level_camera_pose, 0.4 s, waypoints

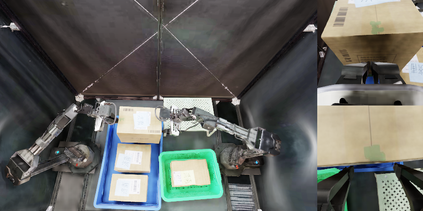R 38 854 297, -62 78 2, 4 1 100, 64. L -202 840 311, 76 66 -3, -5 2 -100, 0. Camera 1139, 2 90 44, 100 -2 0
R509714324438578502504501600064 L450710328576566497495502400000

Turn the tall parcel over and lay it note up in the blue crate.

R495716326439579504504498600064 L439716331577564495493500400000
